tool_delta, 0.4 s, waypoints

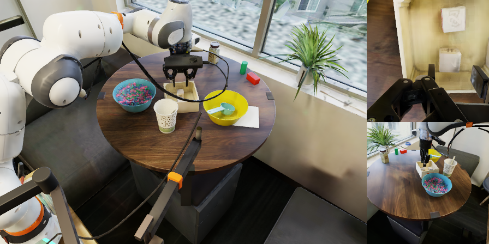R -6 677 857, 1 100 1, -100 2 -7, 45. Camera 755, 1 73 69, 100 -1 0

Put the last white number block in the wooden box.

R500501443499501500539
